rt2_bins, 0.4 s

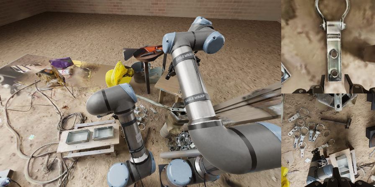R 434 -152 632, -7 39 -92, -97 17 15, 0. L 522 220 37, -19 -4 -98, -22 97 1, 35. Camera -114 27 1090, 68 -2 -73, -5 -100 -3

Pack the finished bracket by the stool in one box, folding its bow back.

0 128 128 128 128 128 128 255 127 128 125 128 128 129 153
